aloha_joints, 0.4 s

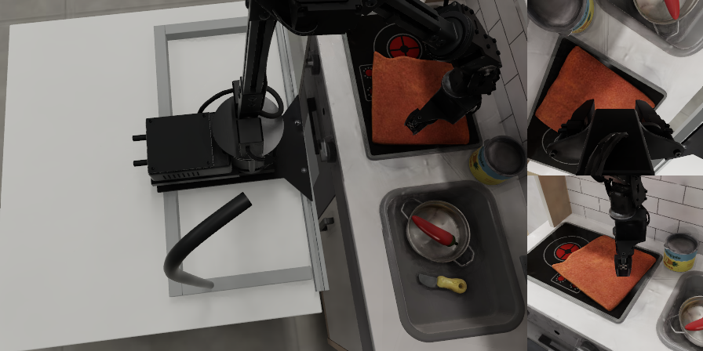R joints 0 4 33 2 52 57, 269 0 114, 0 1 -100, -86 -50 0, 52. Camera -6 -230 695, 3 27 -96, 99 -12 0
[-0.004, 0.077, 0.577, 0.035, 0.901, 1.004, 0.92]

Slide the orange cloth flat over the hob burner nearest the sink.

[-0.004, 0.005, 0.626, 0.029, 0.917, 0.997, 0.95]
